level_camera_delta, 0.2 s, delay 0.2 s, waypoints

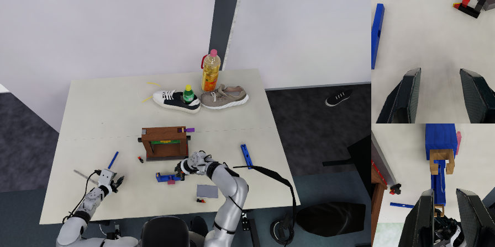R -35 924 251, -50 86 -5, 8 -1 -100, 20. L -303 995 255, 33 61 72, 93 -6 -37, 36. Camera 1035, 0 88 47, 100 -1 0

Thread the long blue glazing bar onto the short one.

R500500500499499499501 L450498517493497508500
